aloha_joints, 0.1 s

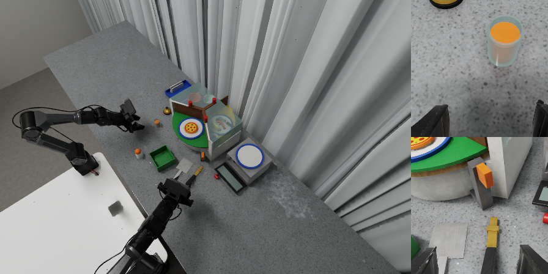R joints 16 51 -36 31 15 -19, 279 -176 150, 79 43 -43, 39 -90 -17, 49. L joints -14 72 -40 4 21 -8, 316 251 69, 67 -12 -73, -20 -98 -2, 57. Camera 111 -516 1065, 34 41 -84, 77 -64 0
[-0.243, 1.258, -0.704, 0.078, 0.369, -0.137, 0.57, 0.279, 0.899, -0.621, 0.535, 0.269, -0.339, 0.49]

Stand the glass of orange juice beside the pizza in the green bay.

[-0.257, 1.327, -0.819, 0.056, 0.430, -0.126, 0.56, 0.174, 0.950, -0.815, 0.386, 0.487, -0.242, 0.50]
